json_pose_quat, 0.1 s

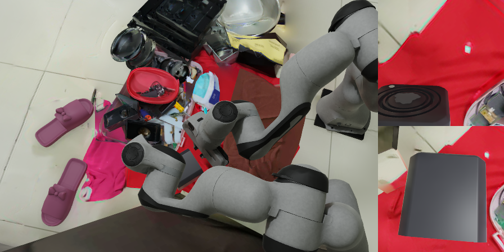R 462 148 199, 16 24 -96, 83 -56 0, 23. L 590 237 169, -11 -14 -98, 81 -59 0, 76. Camera 401 431 1376, 10 -29 -95, -94 -33 0
{"right": {"position": [0.462, 0.148, 0.199], "rotation": [0.067, -0.873, -0.465, -0.127], "gripper": 0.023}, "left": {"position": [0.590, 0.237, 0.169], "rotation": [0.040, 0.888, 0.451, -0.081], "gripper": 0.076}}

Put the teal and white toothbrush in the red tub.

{"right": {"position": [0.471, 0.112, 0.186], "rotation": [0.072, -0.838, -0.528, -0.118]}, "left": {"rotation": [0.040, 0.888, 0.451, -0.082], "gripper": 0.078}}
